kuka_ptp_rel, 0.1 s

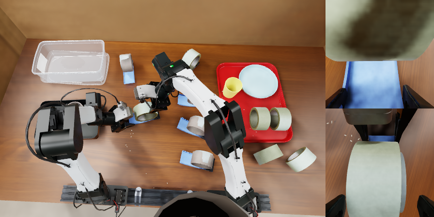R joints 33 130 113 -63 -30 -73, 350 85 121, -17 50 -85, 95 31 -1, 67. L joints 11 111 45 -14 49 78, 318 174 18, 25 -73 -63, -95 -31 -1, 54. Camera 0 13 908, 39 2 -92, 5 -100 0

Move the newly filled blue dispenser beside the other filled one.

R: PTP_REL {A1 -1.01, A2 -0.40, A3 2.51, A4 -3.75, A5 -0.12, A6 -1.14}
R: GRIP(67.1)
L: GRIP(13.0)
